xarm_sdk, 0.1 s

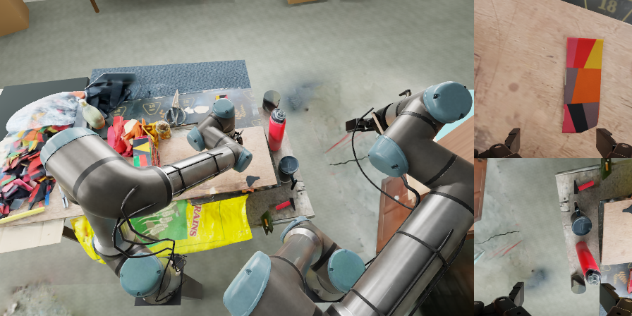R 371 -366 424, 46 0 -89, 1 100 1, 87. L 487 62 87, -1 1 -100, 45 -89 -1, 87. Camera -83 24 1046, 50 -1 -86, -2 -100 0
right.set_servo_cartesian([371.3, -365.7, 423.9, 179.2, 27.4, 178.8])
right.set_gripper_position(848)
left.set_servo_cartesian([487.1, 61.8, 87.5, -179.5, 0.3, 26.9])
left.set_gripper_position(844)

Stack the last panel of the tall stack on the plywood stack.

right.set_gripper_position(850)
left.set_servo_cartesian([498.9, 12.3, 36.8, -179.6, 0.3, 27.1])
left.set_gripper_position(850)
